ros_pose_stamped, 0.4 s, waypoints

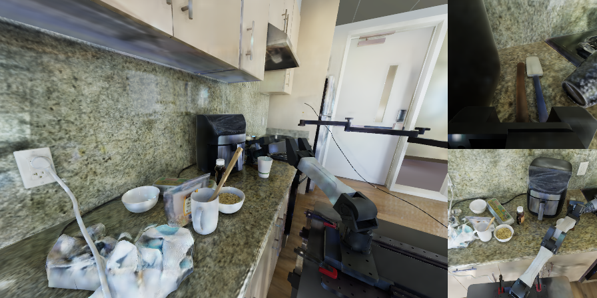R 547 -448 11, 87 -24 -44, -28 -96 -4, 24. Camera 127 526 392, 52 -81 -26, -84 -54 2
pose: {position: {x: 0.5467, y: -0.4477, z: 0.0113}, orientation: {x: 0.839, y: -0.131, z: 0.524, w: 0.058}}
gripper: {position: 0.0236}

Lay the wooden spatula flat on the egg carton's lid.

pose: {position: {x: 0.4749, y: -0.4673, z: 0.1528}, orientation: {x: 0.840, y: -0.061, z: 0.534, w: 0.075}}
gripper: {position: 0.0000}
